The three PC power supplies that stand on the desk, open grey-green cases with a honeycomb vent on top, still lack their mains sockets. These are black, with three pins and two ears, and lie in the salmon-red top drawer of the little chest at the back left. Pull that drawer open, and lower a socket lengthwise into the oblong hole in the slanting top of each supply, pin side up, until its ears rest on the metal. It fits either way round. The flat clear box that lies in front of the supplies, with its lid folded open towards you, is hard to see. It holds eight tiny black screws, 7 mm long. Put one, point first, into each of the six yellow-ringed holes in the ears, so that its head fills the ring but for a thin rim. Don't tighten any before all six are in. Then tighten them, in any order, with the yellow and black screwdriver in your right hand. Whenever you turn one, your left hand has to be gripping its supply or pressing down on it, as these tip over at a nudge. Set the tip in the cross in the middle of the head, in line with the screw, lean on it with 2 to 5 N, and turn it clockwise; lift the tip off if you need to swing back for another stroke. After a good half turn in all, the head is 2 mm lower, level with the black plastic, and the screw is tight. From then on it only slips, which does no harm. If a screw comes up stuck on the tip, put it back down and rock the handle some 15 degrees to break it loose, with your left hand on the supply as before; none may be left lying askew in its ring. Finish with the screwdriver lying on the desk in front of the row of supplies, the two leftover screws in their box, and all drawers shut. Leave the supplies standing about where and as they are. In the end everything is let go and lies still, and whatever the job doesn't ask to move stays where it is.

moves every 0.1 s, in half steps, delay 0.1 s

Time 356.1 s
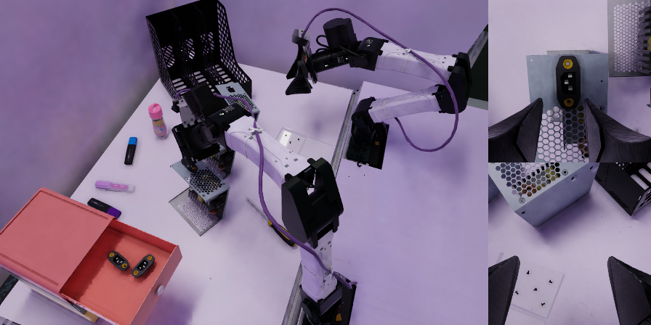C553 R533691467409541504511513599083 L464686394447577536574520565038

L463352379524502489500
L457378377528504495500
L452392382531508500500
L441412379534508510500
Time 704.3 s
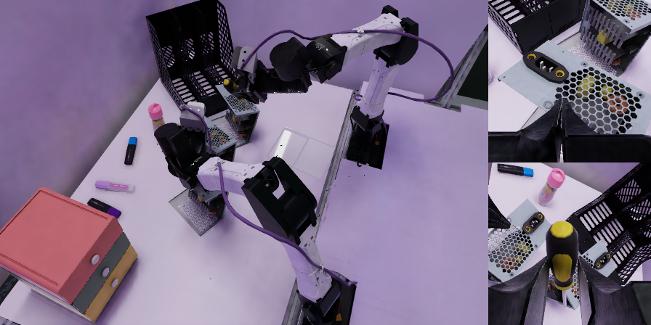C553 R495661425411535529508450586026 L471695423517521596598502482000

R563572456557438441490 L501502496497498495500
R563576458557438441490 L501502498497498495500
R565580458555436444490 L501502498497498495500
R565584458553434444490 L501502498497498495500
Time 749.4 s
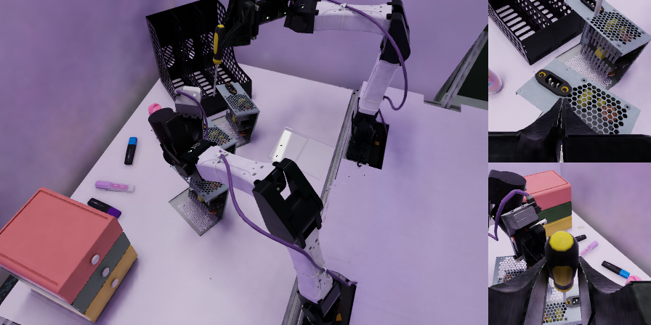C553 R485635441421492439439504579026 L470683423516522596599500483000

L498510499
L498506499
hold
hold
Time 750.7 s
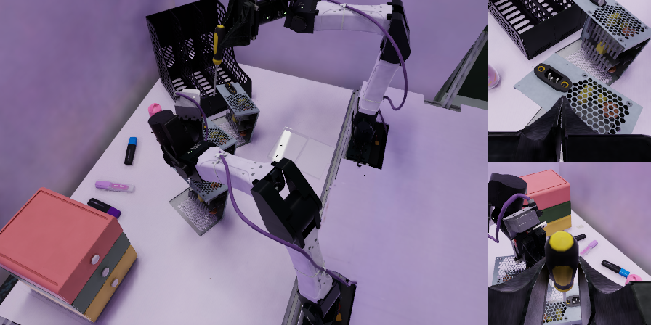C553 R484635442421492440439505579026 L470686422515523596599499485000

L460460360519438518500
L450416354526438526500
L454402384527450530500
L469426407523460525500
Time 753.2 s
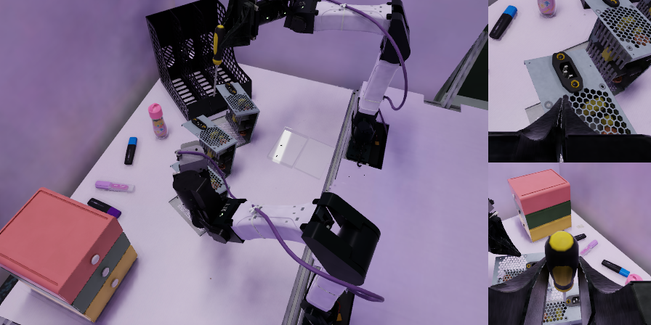C553 R484636442421492440439505579026 L467691386471523593595498530000

L500492500
L498496501
hold
hold
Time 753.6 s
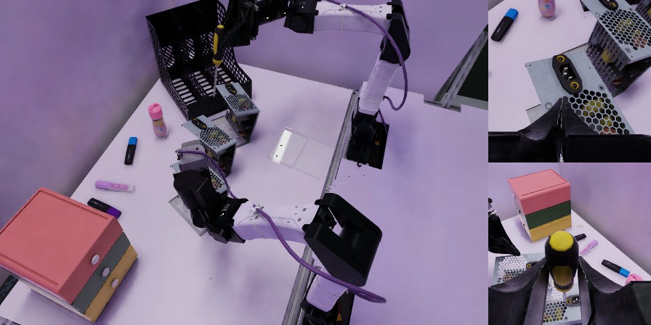C553 R484636442421492440439505579026 L467690386471522593595499530000

L494506502
L492512502
L492518500
L492528500
L490536501
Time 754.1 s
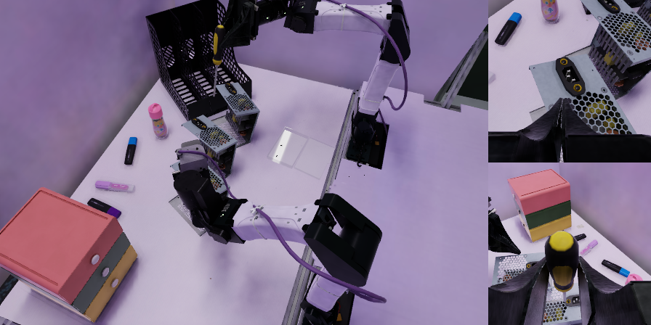C553 R484636442421492440439505579026 L466689386470520593595501531000

L490540503
L493534504
L497526503
L499520504
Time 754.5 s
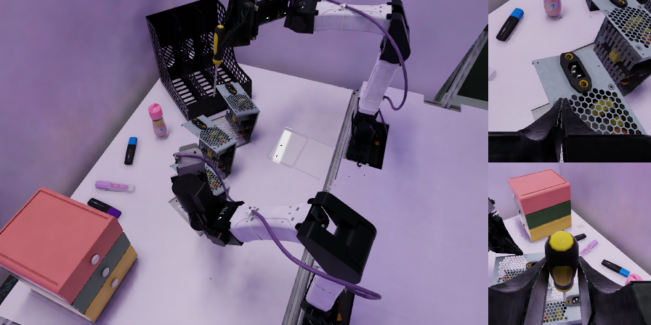C553 R484636442421492440439505579026 L464692386469521593595500531000

L501520504
L501520504
L503522503499504496500
L503520503499504496500
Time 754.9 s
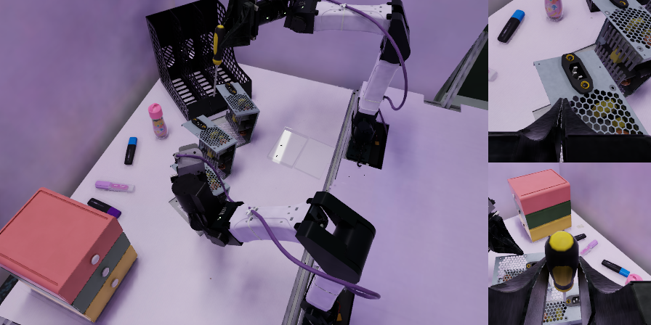C553 R484636442421492440439505579026 L464693386469521593595500531000

L502514501
hold
hold
hold
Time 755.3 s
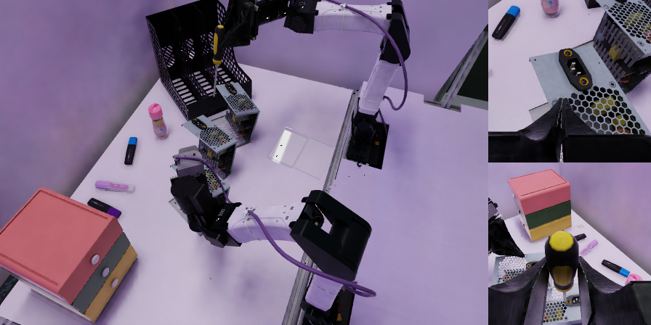C553 R484636442421492440439505579026 L464695386471521593595499530000

L500504500
L500508500
L500510500
L500510500
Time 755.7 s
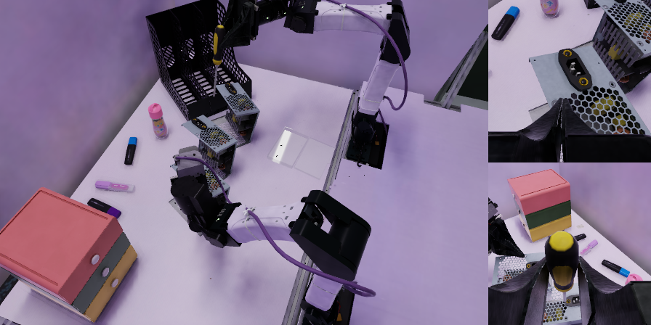C553 R484636442421492440439505579026 L464695386471520594596500529000

L499512498
L499514498
L501514498
L501516498
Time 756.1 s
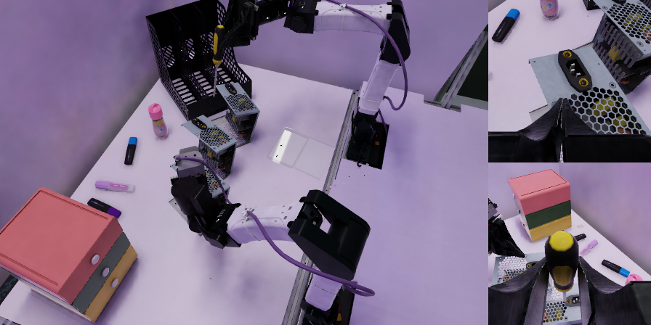C553 R484636442421492440439505579026 L464695387471519594596501529000

L501518498
L501520498497498495500
L501520498497498495500
L501522498495498495500
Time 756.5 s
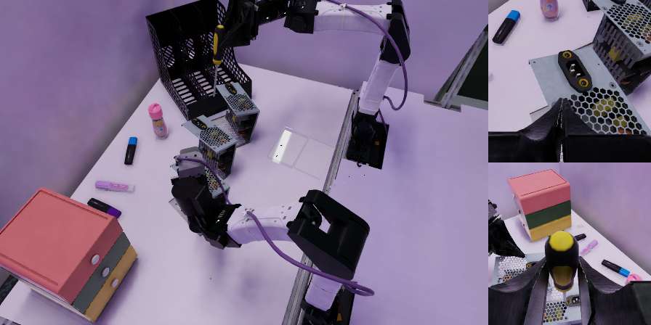C553 R484636442421492440439505579026 L464695387472519594596501529000

L501522496495498495500
L501524496494498493500
L501524496494498493500
L501526496496498493500
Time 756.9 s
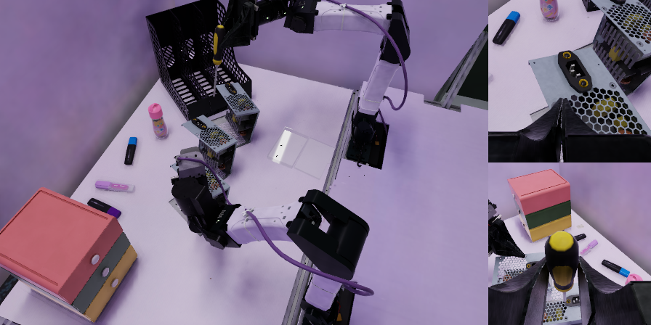C553 R484636442421492440439505579026 L464695387472518594596502528000

L501528496494496493500
L501528496494496493500
L500528494494496491500
L500530494494496491500
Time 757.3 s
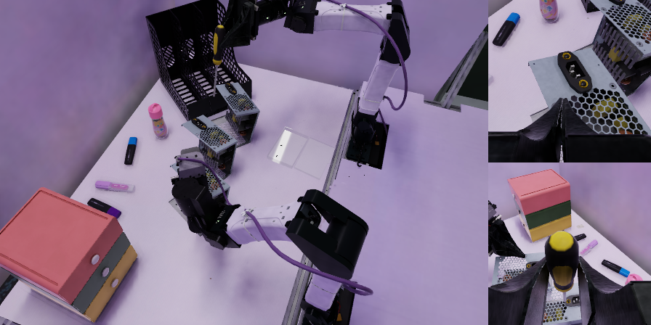C553 R484636442421492440439505579026 L464695387472518594596502528000

L501532496494496491500
L501532496494496491500
L500532494494496491500
L502534493494496491500
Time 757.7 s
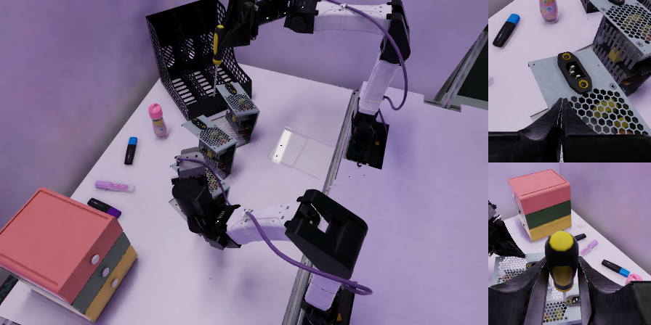C553 R484636442421492440439505579026 L464695387472517595596503528000

L502534493493496489500
L502534493493496489500
L502534493493496489500
L502534493493496489500
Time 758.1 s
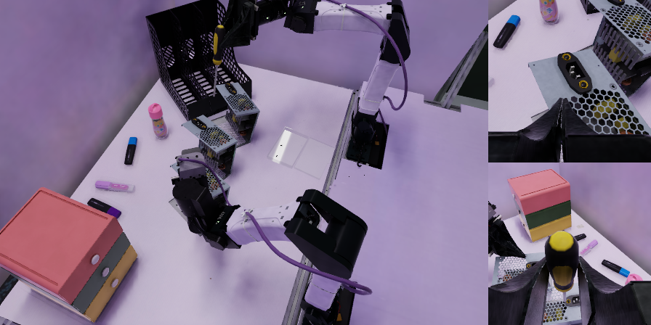C553 R484636442421492440439505579026 L464695387472517595596503528000

R484508448506476509490 L502534493493496489500
R466516397515452517490 L502534493493496488500
R447532365515436519490 L502534493493496488500
R434540348517432516490 L502534493493496488500
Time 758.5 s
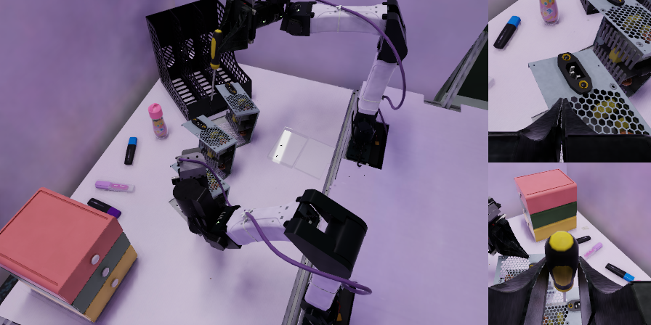C553 R482638436427492432432502573026 L464695387472516595596504528000

R445528372512442515490 L502534493493496488500
R457510395511452518490 L502534493493496488500
R472492419507462519490 L502532493493496488500
R477488432507468519490 L502532493493496488500
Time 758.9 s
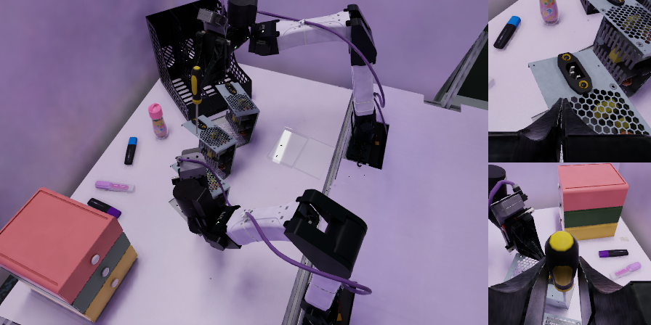C553 R471648415451495413413499549026 L464695387472516595596504527000

R481490443505474517490 L502534493493496488500
R482494449504478515490 L502532493493496488500
R482500457504482514490 L502532493493496488500
R483502461504484514490 L502532493493496488500
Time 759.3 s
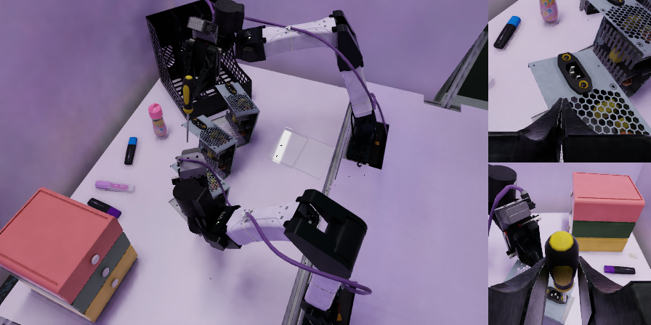C553 R468648409459494409409495541026 L464695387472516595596504527000

R485508467504488514490 L502532493493496488500
R487514475501492512490 L502532493493496488500
R492520479502494508490 L502532493493496488500
R493524483501496504490 L502532493493496488500
